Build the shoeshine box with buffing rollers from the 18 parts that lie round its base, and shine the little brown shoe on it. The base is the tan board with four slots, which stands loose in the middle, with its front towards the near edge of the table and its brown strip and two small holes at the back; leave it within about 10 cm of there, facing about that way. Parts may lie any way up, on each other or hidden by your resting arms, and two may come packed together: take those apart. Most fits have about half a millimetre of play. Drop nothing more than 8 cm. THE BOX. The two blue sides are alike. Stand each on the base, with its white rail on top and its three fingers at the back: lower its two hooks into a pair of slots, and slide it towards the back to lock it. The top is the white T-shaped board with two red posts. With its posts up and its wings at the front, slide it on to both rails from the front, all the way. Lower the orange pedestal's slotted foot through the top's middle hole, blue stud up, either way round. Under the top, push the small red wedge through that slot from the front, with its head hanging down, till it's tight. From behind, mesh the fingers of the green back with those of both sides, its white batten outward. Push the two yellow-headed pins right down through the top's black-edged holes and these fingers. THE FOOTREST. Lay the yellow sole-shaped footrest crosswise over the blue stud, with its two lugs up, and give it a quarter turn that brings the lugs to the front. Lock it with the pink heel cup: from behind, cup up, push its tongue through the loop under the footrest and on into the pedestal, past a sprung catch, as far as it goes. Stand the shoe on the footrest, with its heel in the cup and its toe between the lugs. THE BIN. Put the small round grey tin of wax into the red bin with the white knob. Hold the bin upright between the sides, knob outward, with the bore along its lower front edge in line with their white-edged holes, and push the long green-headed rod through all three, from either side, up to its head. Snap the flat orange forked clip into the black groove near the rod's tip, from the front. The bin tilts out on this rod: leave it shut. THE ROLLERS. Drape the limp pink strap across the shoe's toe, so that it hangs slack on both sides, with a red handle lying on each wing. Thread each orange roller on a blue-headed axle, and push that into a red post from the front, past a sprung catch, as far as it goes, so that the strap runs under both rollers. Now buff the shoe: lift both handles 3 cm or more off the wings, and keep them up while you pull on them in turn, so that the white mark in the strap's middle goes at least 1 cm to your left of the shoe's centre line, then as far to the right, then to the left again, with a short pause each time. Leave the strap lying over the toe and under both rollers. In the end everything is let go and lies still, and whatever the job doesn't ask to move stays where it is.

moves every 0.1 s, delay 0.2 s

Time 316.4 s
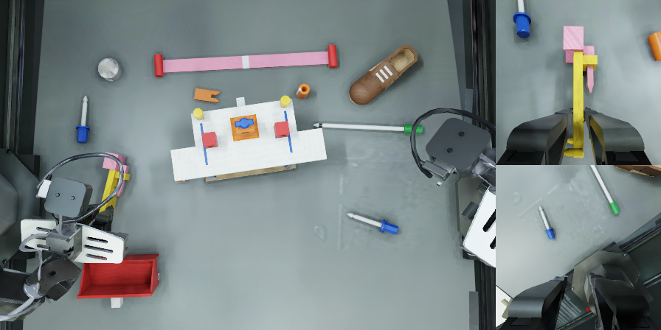C586 R574631249510599499438505422026 L438671241509589545402500520010

R498502501 L510463493504513499491
R498501501 L519463485507525499491
R486504499496500497532 L529472475511536499491
R474506497492500495532 L534482471513540499491
R458509494486500493519 L539487470516541499491
